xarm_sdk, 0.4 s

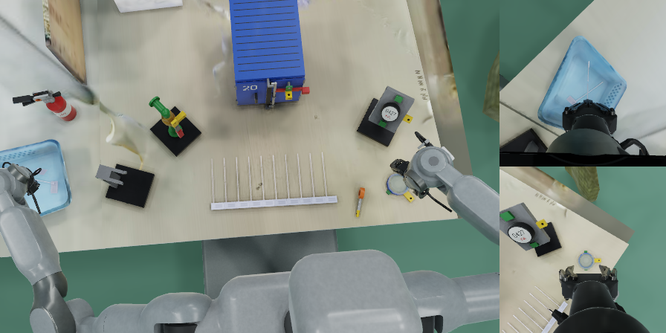R 316 -383 96, 7 -10 -99, -81 -59 0, 82. L 419 722 73, 23 21 -95, 70 64 31, 1. Camera 109 85 1492, 20 -1 -98, -8 -100 0
right.set_servo_cartesian([315.8, -382.9, 96.0, 180.0, -7.2, -54.1])
right.set_gripper_position(781)
left.set_servo_cartesian([419.1, 721.6, 73.4, 161.7, 0.2, 132.5])
left.set_gripper_position(11)

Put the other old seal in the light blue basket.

right.set_servo_cartesian([315.8, -383.2, 95.9, 179.9, -7.2, -54.1])
right.set_gripper_position(790)
left.set_servo_cartesian([418.7, 720.7, 52.2, 161.8, 0.1, 132.4])
left.set_gripper_position(0)
